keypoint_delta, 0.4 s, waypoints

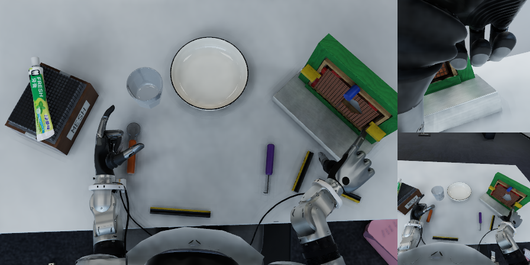R 315 909 201, 5 73 68, -80 44 -41, 84, tips -5 -42 139, -7 -148 131, 13 -74 87, 27 -78 83, 40 -81 75. L -145 857 231, 79 -26 56, -57 5 82, 85, tips -15 44 135, -17 151 126, 5 79 82, 19 82 79, 34 82 75. Camera 947, 0 97 25, 100 0 0

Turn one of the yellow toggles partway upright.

R499494499502499500503501500
